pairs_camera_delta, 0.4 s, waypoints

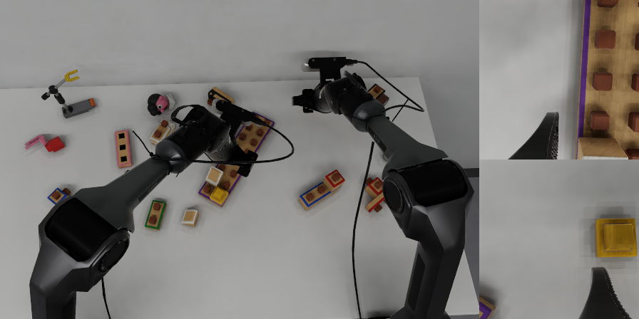R 188 -139 939, -4 -6 100, 100 -5 3, 41. L -27 -6 864, 13 21 97, 87 44 -21, 90. Camera 853, 1 -43 -90

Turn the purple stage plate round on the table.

R: position x=-3 y=-8 z=+18 rotation rx=+1.1 ry=+0.1 rz=-0.1 grip=-1 | L: position x=+10 y=+1 z=+17 rotation rx=+0.5 ry=+0.4 rz=+0.9 grip=-1
